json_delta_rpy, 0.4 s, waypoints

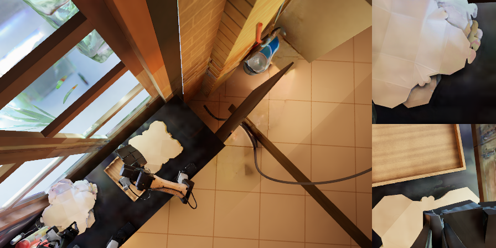R 259 -145 295, 28 37 -89, 96 -11 25, 9. L 273 352 293, 44 -2 -90, -2 -100 2, 98. Camera 188 -496 1382, 6 -6 -100, -68 -73 0

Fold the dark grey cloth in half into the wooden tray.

{"right": {"position": {"x": -4.9, "y": 39.6, "z": -14.4}, "rotation": {"roll": -0.3, "pitch": 0.5, "yaw": -1.2}, "grip": 0.00}, "left": {"position": {"x": -0.1, "y": -0.1, "z": 0.1}}}
